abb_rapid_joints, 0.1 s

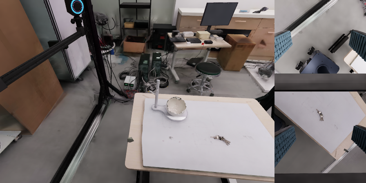R joints 52 -1 -109 101 122 -19, 357 -494 473, 32 -1 -95, 60 -77 21, 84. L joints -55 -3 -109 77 -125 119, 351 496 466, 30 -1 -95, 62 -76 20, 84. Torso joints 81. Base. Camera 105 1 753, 75 -1 -66, -2 -100 0
T_ROB_R: MoveAbsJ [52.4,-1.3,-108.9,100.8,122.0,-19.2], vmax, fine, tool0;
T_ROB_R: g_MoveTo 84.4;
T_ROB_L: MoveAbsJ [-54.5,-2.6,-108.5,77.2,-125.3,118.9], vmax, fine, tool0;
T_ROB_L: g_MoveTo 84.4;
Set_torso [81.0];
Set_base [0.0,0.0,0.0];

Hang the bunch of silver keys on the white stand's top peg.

Set_base [4.3,-2.3,1.1];
